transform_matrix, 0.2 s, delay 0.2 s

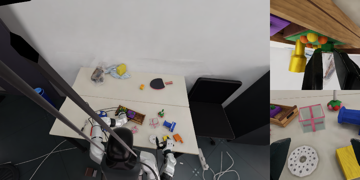R 182 -262 86, 93 21 -31, 16 -97 -17, 83. L 393 86 40, 71 30 -63, -46 88 -10, 17. Camera -119 -57 1012, 62 3 -79, 8 -100 3
right matrix: 0.338 0.165 0.927 0.182 -0.107 -0.971 0.212 -0.262 0.935 -0.171 -0.310 0.086; gripper: 0.083
left matrix: -0.528 -0.460 0.714 0.393 -0.364 0.882 0.300 0.086 -0.767 -0.101 -0.633 0.040; gripper: 0.017

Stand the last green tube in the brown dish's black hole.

left matrix: -0.528 -0.461 0.713 0.393 -0.362 0.882 0.302 0.087 -0.768 -0.099 -0.633 0.038; gripper: 0.010
